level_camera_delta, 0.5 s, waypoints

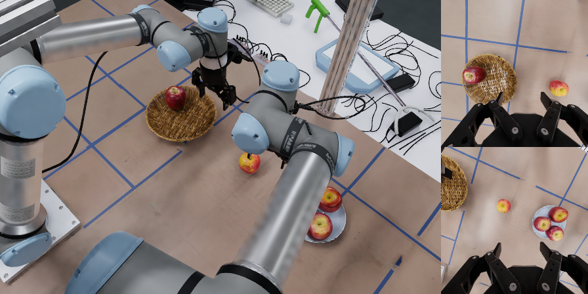R 120 857 540, -1 100 -2, 93 0 -36, 88. L -22 912 794, 0 100 0, 80 0 -60, 88. Camera 1087, 0 83 56, 100 0 0

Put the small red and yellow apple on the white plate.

R479615613503465500500 L460491543500500500500
